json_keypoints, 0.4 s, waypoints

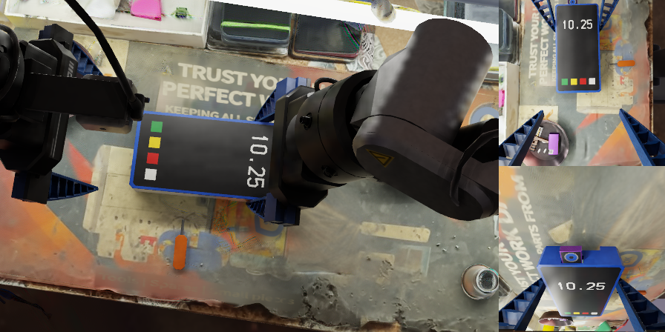R 362 1 24, -2 42 -91, -100 -5 0, 88. L 350 166 99, 1 -42 -91, -100 -4 1, 100. Camera 206 -12 789, 19 3 -98, 14 -99 0
{"right": {"points": [364.4, -48.9, 132.8, 416.3, 3.9, 24.0, 308.2, -1.2, 23.8]}, "left": {"points": [348.8, 217.1, 207.7, 290.0, 163.9, 99.5, 410.1, 168.8, 98.5]}}

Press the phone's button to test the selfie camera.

{"right": {"points": [365.2, -48.5, 135.2, 423.2, 4.9, 26.4, 302.4, -1.7, 26.0]}, "left": {"points": [348.6, 216.4, 207.8, 289.7, 163.3, 99.3, 410.6, 169.5, 98.2]}}
